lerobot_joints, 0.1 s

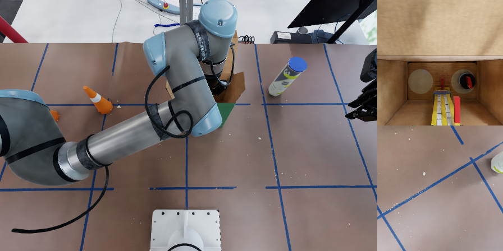R joints 70 -87 134 -116 131 -30, 409 -508 320, 0 0 -100, 86 -52 0, 41. L joints -37 -160 -78 -72 -115 -62, 505 -71 241, 0 1 -100, -3 -100 -1, 33. Camera 188 -8 796, 35 -1 -94, -2 -100 1
{"right_j1.pos": 69.6, "right_j2.pos": -87.2, "right_j3.pos": 133.8, "right_j4.pos": -116.3, "right_j5.pos": 130.6, "right_j6.pos": -30.5, "right_grip.pos": 46, "left_j1.pos": -37.0, "left_j2.pos": -160.2, "left_j3.pos": -77.6, "left_j4.pos": -71.9, "left_j5.pos": -115.1, "left_j6.pos": -61.7, "left_grip.pos": 37}

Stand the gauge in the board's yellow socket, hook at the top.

{"right_j1.pos": 69.6, "right_j2.pos": -87.2, "right_j3.pos": 133.8, "right_j4.pos": -116.3, "right_j5.pos": 130.6, "right_j6.pos": -30.5, "right_grip.pos": 46, "left_j1.pos": -36.8, "left_j2.pos": -159.9, "left_j3.pos": -77.3, "left_j4.pos": -72.8, "left_j5.pos": -114.9, "left_j6.pos": -61.9, "left_grip.pos": 0}
